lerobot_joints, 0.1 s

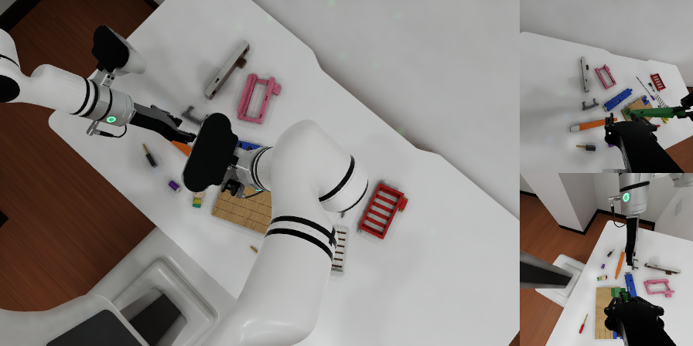R joints 115 109 -60 33 -131 -66 75, 343 89 220, -15 35 -92, 92 40 0, 12. L joints -56 -53 8 -100 64 2 -18, 341 221 164, 34 -37 -87, -7 -93 36, 49. Camera 319 -14 843, 9 9 -99, 68 -73 0
{"right_j1.pos": 115.3, "right_j2.pos": 109.4, "right_j3.pos": -59.5, "right_j4.pos": 32.7, "right_j5.pos": -131.1, "right_j6.pos": -65.6, "right_j7.pos": 75.3, "right_grip.pos": 19, "left_j1.pos": -55.8, "left_j2.pos": -53.0, "left_j3.pos": 7.7, "left_j4.pos": -99.8, "left_j5.pos": 63.9, "left_j6.pos": 2.2, "left_j7.pos": -18.1, "left_grip.pos": 79}

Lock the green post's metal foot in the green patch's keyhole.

{"right_j1.pos": 114.1, "right_j2.pos": 110.1, "right_j3.pos": -59.9, "right_j4.pos": 31.2, "right_j5.pos": -131.3, "right_j6.pos": -65.9, "right_j7.pos": 75.7, "right_grip.pos": 0, "left_j1.pos": -55.8, "left_j2.pos": -53.0, "left_j3.pos": 7.7, "left_j4.pos": -99.8, "left_j5.pos": 63.9, "left_j6.pos": 2.2, "left_j7.pos": -18.1, "left_grip.pos": 80}
